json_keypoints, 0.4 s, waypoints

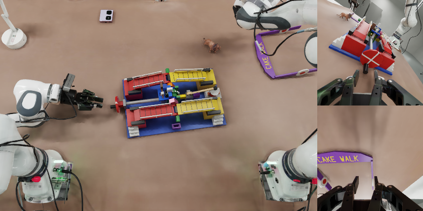R 698 -506 123, 8 -57 -82, 99 13 1, 40. L 282 302 61, -8 -93 -35, -85 -12 52, 38. Camera -94 15 1027, 35 1 -94, 1 -100 -1
{"right": {"points": [687.8, -437.1, 220.7, 667.9, -509.8, 122.7, 727.3, -501.8, 123.0]}, "left": {"points": [290.9, 414.4, 102.3, 257.1, 298.7, 75.5, 306.0, 305.7, 45.8]}}

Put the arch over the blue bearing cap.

{"right": {"points": [707.2, -451.2, 185.5, 688.9, -528.1, 90.3, 748.1, -519.0, 90.5]}, "left": {"points": [290.9, 414.6, 102.1, 257.1, 298.9, 75.5, 306.0, 305.8, 45.8]}}
